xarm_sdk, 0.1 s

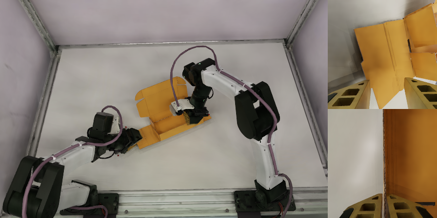R 284 -60 64, -41 28 -87, 88 38 -30, 1. L 224 143 37, 30 -65 -69, 27 -64 72, 33. Camera -141 21 943, 49 2 -87, -1 -100 -3
right.set_servo_cartesian([283.8, -59.5, 63.6, -161.1, -23.8, 105.5])
right.set_gripper_position(13)
left.set_servo_cartesian([223.9, 143.4, 36.7, 134.0, -0.7, 23.9])
left.set_gripper_position(306)

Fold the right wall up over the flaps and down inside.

right.set_servo_cartesian([283.8, -59.5, 63.6, -161.0, -23.8, 105.5])
right.set_gripper_position(0)
left.set_servo_cartesian([221.6, 142.3, 30.8, 134.7, 0.1, 24.0])
left.set_gripper_position(307)
